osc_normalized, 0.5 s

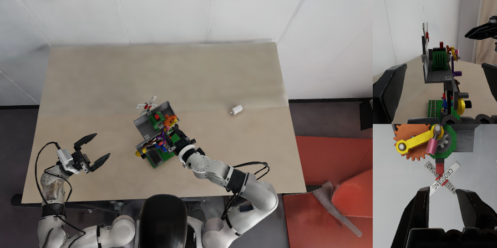R 313 17 321, 75 59 -30, -62 79 0, 28. L 258 236 320, 62 -77 13, -78 -63 -1, 78. Camera 26 -43 1092, 38 1 -92, 4 -100 1

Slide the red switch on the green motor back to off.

[0.038, 0.023, -0.012, 0.000, 0.000, 0.000, 0.29, 0.000, 0.000, 0.000, 0.000, 0.000, 0.000, -0.97]
